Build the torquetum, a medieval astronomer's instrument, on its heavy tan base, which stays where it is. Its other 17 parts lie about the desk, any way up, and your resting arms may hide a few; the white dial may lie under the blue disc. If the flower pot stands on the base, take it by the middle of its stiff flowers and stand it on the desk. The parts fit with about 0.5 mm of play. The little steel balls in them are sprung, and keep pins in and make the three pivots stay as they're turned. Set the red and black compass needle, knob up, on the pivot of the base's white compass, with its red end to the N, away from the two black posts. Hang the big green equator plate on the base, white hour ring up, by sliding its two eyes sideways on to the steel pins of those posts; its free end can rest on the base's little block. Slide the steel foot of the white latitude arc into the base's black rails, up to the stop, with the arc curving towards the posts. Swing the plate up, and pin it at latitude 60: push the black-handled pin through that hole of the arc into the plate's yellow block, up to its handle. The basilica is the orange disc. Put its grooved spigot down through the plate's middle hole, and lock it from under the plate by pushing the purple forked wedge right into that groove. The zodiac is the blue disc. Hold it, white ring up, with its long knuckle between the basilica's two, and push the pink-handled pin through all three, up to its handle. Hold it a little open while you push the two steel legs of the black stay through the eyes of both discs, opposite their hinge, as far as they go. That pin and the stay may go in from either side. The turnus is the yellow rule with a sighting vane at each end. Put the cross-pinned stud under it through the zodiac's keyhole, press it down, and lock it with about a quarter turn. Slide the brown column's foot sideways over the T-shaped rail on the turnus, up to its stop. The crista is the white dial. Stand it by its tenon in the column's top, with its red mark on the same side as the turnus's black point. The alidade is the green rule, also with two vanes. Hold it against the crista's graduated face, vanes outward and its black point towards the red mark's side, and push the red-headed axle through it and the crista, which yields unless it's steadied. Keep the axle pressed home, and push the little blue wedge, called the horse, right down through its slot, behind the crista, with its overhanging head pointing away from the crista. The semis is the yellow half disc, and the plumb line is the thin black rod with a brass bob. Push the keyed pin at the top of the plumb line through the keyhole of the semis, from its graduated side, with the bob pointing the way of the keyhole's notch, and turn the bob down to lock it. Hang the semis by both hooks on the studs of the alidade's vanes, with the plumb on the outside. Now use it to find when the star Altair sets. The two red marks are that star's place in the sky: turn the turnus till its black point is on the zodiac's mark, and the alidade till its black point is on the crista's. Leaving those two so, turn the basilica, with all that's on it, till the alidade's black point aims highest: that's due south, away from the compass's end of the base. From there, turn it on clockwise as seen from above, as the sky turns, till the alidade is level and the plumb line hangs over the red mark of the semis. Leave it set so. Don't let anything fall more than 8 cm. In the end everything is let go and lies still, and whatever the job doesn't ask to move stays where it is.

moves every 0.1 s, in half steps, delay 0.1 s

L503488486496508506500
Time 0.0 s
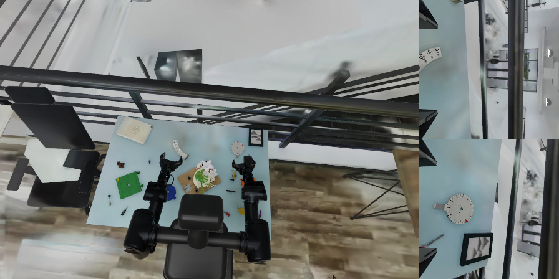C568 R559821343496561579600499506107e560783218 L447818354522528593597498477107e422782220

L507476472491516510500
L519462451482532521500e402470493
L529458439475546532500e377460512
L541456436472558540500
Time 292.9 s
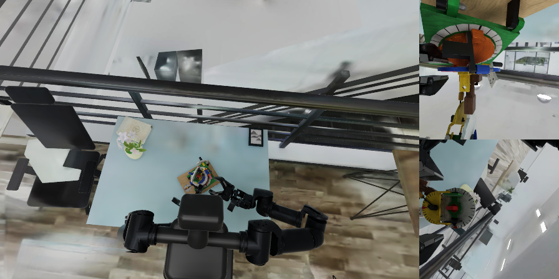C568 R505783296411506545534441574079e618738236 L494822300545490589488401495019e406779234

L511496526
L505500515501500502480
L502500506501500502480
L500500500500500500489
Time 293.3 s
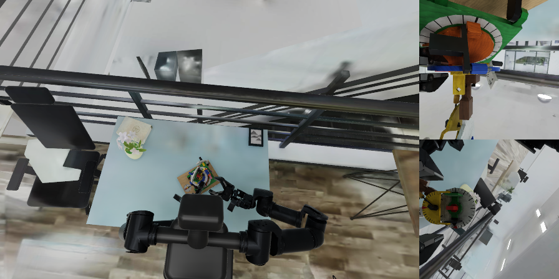C568 R505783296411506545534441574079e618738236 L495822304545490589489401495009e408780236

L500500500500500500494
L500500500500500500494
L500500500500500500494
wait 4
L499502498503506501494
L497502497506512504494
L494504496508516506494
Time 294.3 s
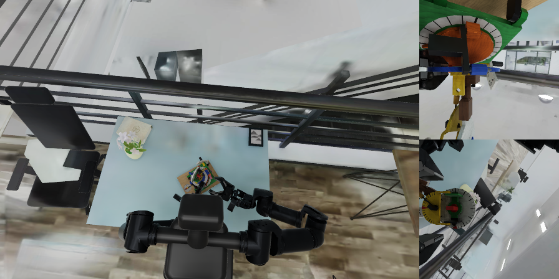C568 R505783296411506545534441574079e618738236 L495822304547490588489401494006e407779237

L496504495508516506494
L496504495508516506494
L496504495508516506494
L496504495508516506494
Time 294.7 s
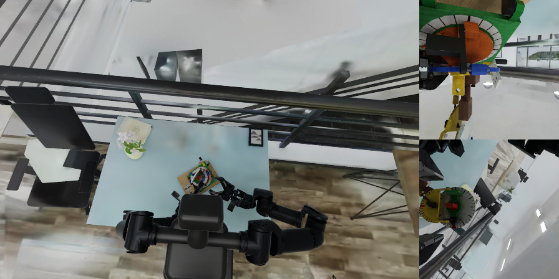C568 R505783296411506545534441574079e618738236 L495823303556487582492401490006e403777240

L494504496508516506494
L494504496508518504494
L494504496508518506494
L494504496508516506494
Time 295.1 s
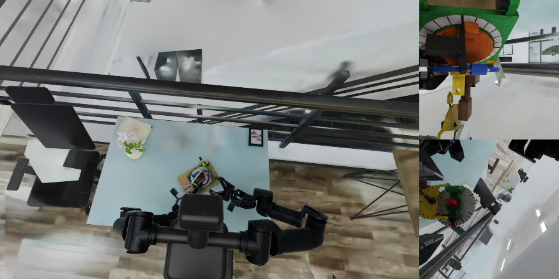C568 R505783296411506545534441574079e618738236 L494823303564485575493401486006e400776243

L494504496508516506494
L494504496510516505494
L494504496510516505494
L494504496508516504494
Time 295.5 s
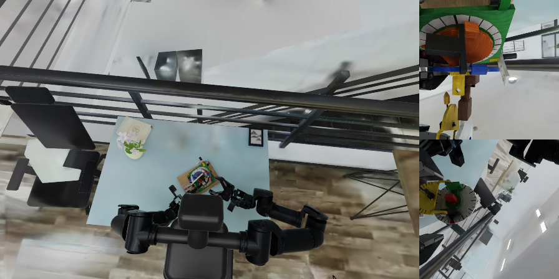C568 R505783296411506545534441574079e618738236 L493824302573483566495402480006e397774247

L495504498506514504494
L497502497503508503494
hold
hold
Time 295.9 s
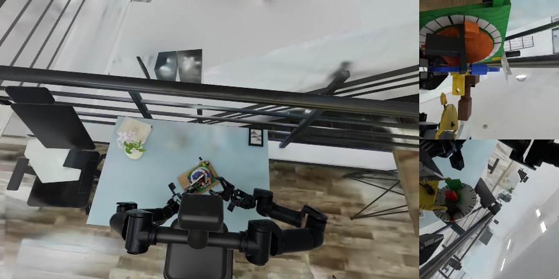C568 R505783296411506545534441574079e618738236 L492824302578483560496403477006e395772250

hold
L497504497505510502494
L495504498508516506494
L491506499511522507494
L489506500511524507494
